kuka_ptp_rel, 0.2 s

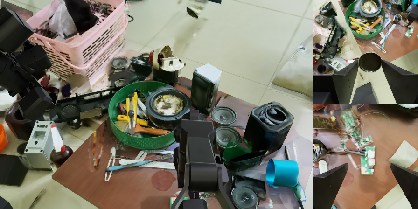R joints 27 110 77 -58 0 83, 306 -153 40, -1 -1 -100, -83 -56 1, 85. L joints -24 69 78 -71 0 0, 247 199 249, 44 -20 -87, -42 -91 0, 43. Camera -63 -294 769, 59 37 -72, 53 -85 0

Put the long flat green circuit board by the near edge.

R: PTP_REL {A1 0.19, A2 -0.07, A3 -0.02, A4 -0.05, A5 -0.06, A6 0.12}
R: GRIP(83.4)
L: GRIP(36.6)
